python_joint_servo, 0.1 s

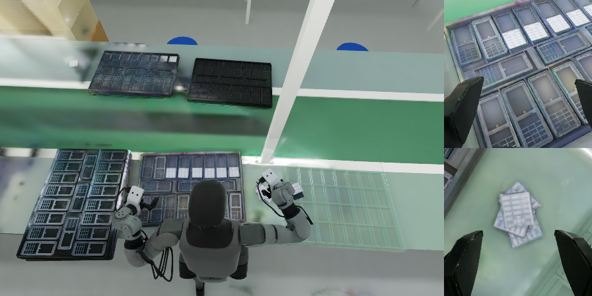R joints -25 -68 -11 -37 25 91 56, 242 -234 120, 37 21 -90, 59 -81 5, 60. L joints 15 40 77 -51 -14 77 -85, 154 283 168, 76 -28 -59, -35 -94 0, 82. Camera -168 -34 1167, 50 2 -87, 7 -100 2
right.servo_j([-0.443, -1.187, -0.184, -0.638, 0.445, 1.596, 0.973])
right.gripper.move(0.060)
left.servo_j([0.264, 0.697, 1.339, -0.896, -0.243, 1.352, -1.488])
left.gripper.move(0.082)

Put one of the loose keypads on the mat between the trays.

right.servo_j([-1.086, -1.154, 0.679, -0.221, 0.631, 1.601, 0.758])
right.gripper.move(0.057)
